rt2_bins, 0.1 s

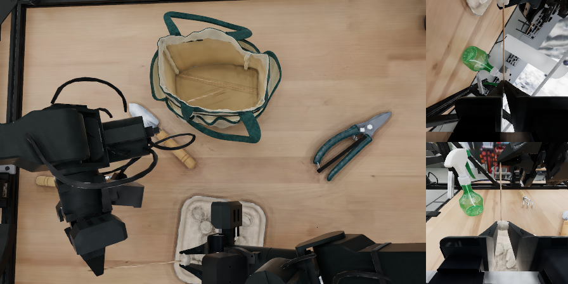R -109 89 75, 0 91 -41, 100 1 1, 15. L -109 208 155, -95 -14 -29, -17 -55 82, 1. Camera 4 -1 706, 12 8 -99, 0 -100 -8

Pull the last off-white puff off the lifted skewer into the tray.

0 128 125 126 128 128 128 225 128 128 128 128 128 128 255
